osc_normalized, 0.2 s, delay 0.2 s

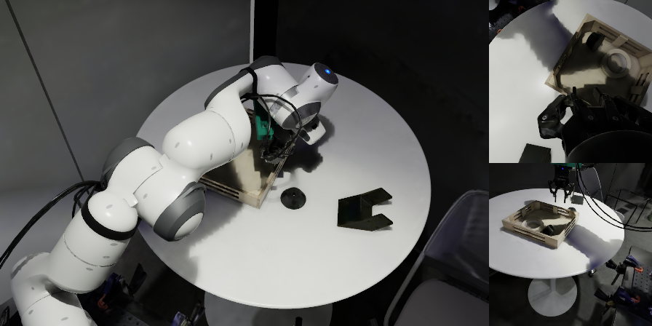R 662 -115 107, -17 35 -92, 83 56 6, 43. Camera -121 -517 1220, 52 31 -80, 52 -86 0

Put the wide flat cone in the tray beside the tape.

[-0.024, -0.156, -0.071, -0.106, -0.074, 0.082, -0.84]
